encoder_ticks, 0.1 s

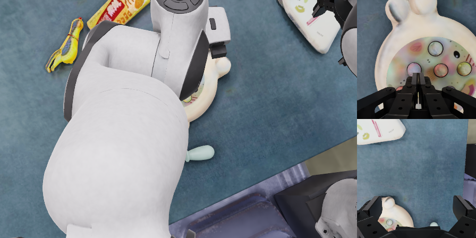R joints -1 -40 0 -154 1 112 45, 325 -254 301, -3 2 -100, -100 3 3, 85. L joints -15 16 -17 -131 8 147 22, 455 -36 98, 2 -1 -100, -96 26 -2, 1. Camera 206 88 945, 16 -8 -98, -43 -90 0
2041,1589,2045,299,2054,3320,2564,85,1878,2225,1858,555,2143,3725,2300,1

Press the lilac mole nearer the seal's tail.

2041,1589,2045,299,2054,3320,2564,85,1873,2263,1860,590,2153,3707,2292,0
